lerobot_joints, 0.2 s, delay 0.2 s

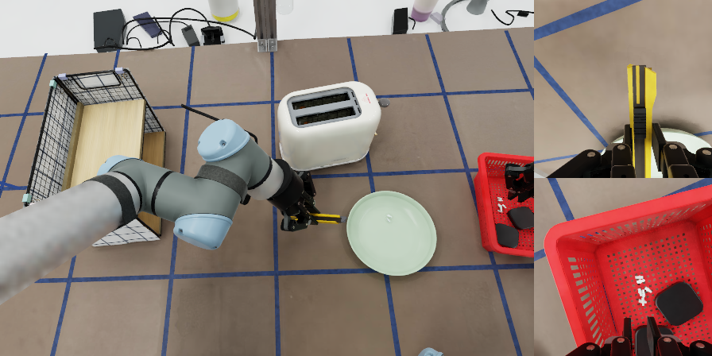R joints 55 -87 123 -128 -89 -14, 444 -518 92, 0 0 -100, -38 -93 0, 17. L joints -114 -110 -113 -45 58 -95, 415 -85 85, -16 -48 -87, 95 -31 0, 20. Camera 173 -23 799, 43 4 -90, -2 -100 -6
{"right_j1.pos": 54.6, "right_j2.pos": -87.0, "right_j3.pos": 123.0, "right_j4.pos": -128.1, "right_j5.pos": -89.4, "right_j6.pos": -13.5, "right_grip.pos": 20, "left_j1.pos": -113.9, "left_j2.pos": -109.7, "left_j3.pos": -112.8, "left_j4.pos": -44.9, "left_j5.pos": 58.4, "left_j6.pos": -94.9, "left_grip.pos": 23}

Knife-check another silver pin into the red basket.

{"right_j1.pos": 55.9, "right_j2.pos": -91.5, "right_j3.pos": 120.7, "right_j4.pos": -121.4, "right_j5.pos": -89.4, "right_j6.pos": -4.2, "right_grip.pos": 20, "left_j1.pos": -113.9, "left_j2.pos": -109.7, "left_j3.pos": -112.8, "left_j4.pos": -44.9, "left_j5.pos": 58.4, "left_j6.pos": -94.9, "left_grip.pos": 0}
